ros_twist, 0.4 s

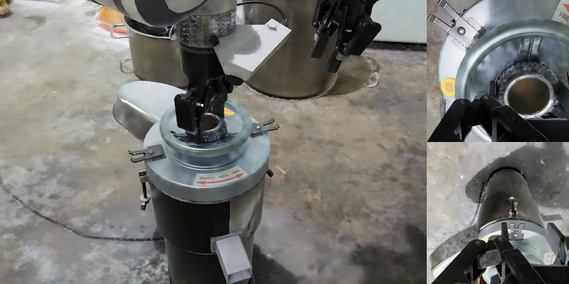R 476 -236 71, -7 29 -95, -97 -24 0, 48. L 417 -32 -15, -2 0 -100, -82 57 2, 71. Camera -130 -3 428, 75 -5 -66, -8 -100 -1

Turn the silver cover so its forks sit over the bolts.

right_twist: {linear: {x: 0.000, y: 0.000, z: 0.000}, angular: {x: 0.00, y: 0.00, z: 0.00}}
right_gripper: {position: 0.048}
left_twist: {linear: {x: 0.001, y: 0.001, z: 0.003}, angular: {x: 0.00, y: 0.00, z: 0.00}}
left_gripper: {position: 0.031}
